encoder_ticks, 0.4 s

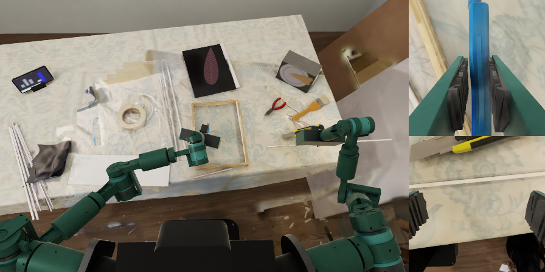R joints -77 62 116 -120 30 129 9, 432 -459 83, 22 0 -97, -4 -100 -1, 80. L joints 27 109 -25 -54 -28 86 -62, 470 -26 59, 39 -12 -91, -27 -96 1, 16. Camera 2 -15 1155, 40 -1 -92, -1 -100 1
1170,2749,3367,678,2387,3512,2146,80,2354,3287,1763,1438,1729,3031,1343,16

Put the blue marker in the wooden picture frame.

1175,2751,3362,678,2384,3514,2149,80,2346,3270,1820,1439,1685,3000,1315,1
